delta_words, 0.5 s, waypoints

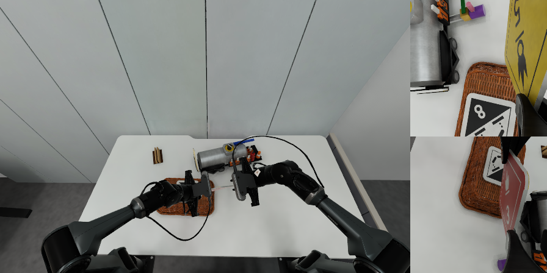R 99 656 304, -54 82 19, -20 -34 92, 26. L -31 725 305, 41 83 38, 18 33 -93, 4. Camera 955, -1 77 63, 100 2 0

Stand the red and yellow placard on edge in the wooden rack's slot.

R left 30 down 43 away 10 tipnear 1 cw 1 tipleft 3 close 1 L down 1 away 2 tipaway 1 close 4
